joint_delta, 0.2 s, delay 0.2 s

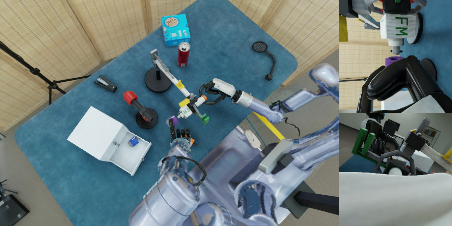R joints 25 -106 14 -89 96 -70 -174, 376 -38 163, 8 100 -5, 93 -6 37, 26, tips -22 95 111, -42 114 138, -31 76 72, -48 78 65, -63 79 55. L joints -93 -56 14 -112 1 -2 220, 385 124 155, 96 -19 -22, -23 -3 -97, 35, tips 11 92 118, 31 120 140, 29 79 84, 44 75 72, 59 76 62. Camera 242 261 920, 22 -19 -96, -65 -76 0

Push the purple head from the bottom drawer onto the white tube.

R500500500500500500500474i500499500 L487486503491490527488465t500500500i500500500m500500500
